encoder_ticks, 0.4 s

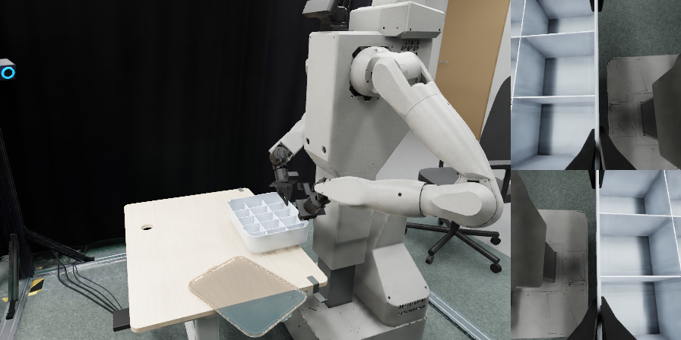R joints 37 -44 18 129 21 -17 51, 191 -108 79, 7 63 -77, 100 -1 8, 3. L joints -9 52 -53 -128 -8 32 31, 192 21 76, 6 -63 -77, -100 1 -8, 3. Camera 778 1106 714, -32 -88 -34, -94 35 0
2466,1545,2248,3513,2289,1855,2630,3,1950,2643,1447,595,1954,2410,2404,3

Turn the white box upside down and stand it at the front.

2480,1534,2252,3506,2289,1879,2593,0,1935,2643,1444,600,1946,2393,2381,0
